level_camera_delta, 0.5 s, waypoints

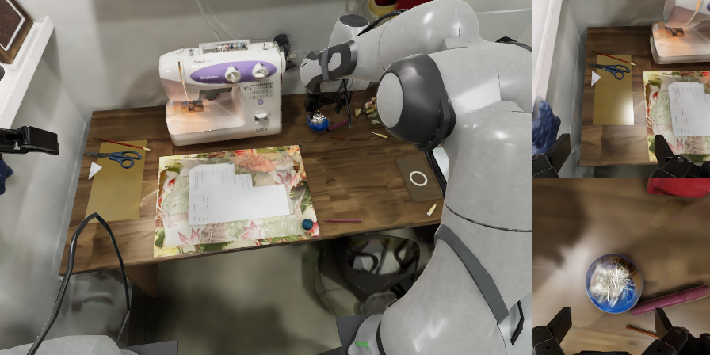R 218 746 745, -1 100 10, 97 -2 24, 88. L -392 425 323, -4 88 48, 99 -1 11, 88. Camera 817, 3 84 55, 100 -3 0

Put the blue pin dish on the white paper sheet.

R496519516500497502500 L500500500500500500501
